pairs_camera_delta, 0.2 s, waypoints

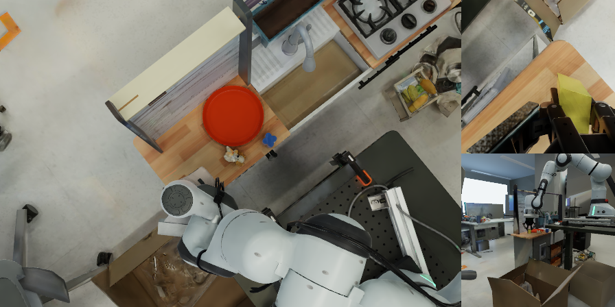R -121 121 1347, -2 6 100, -100 -9 -1, 27. Camera 1400, 0 -8 -100

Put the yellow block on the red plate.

position x=+34 y=-37 z=-37 rotation rx=-1.1 ry=+1.2 rz=-1.0 grip=-27
